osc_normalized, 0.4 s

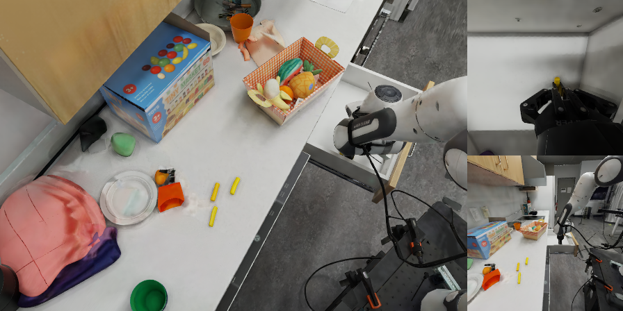R 496 -210 -148, -1 0 -100, -35 94 1, 12. Camera 348 439 906, 34 -29 -89, -65 -76 0

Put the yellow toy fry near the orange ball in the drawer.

[0.001, 0.001, -0.002, 0.000, 0.000, 0.000, 1.00]
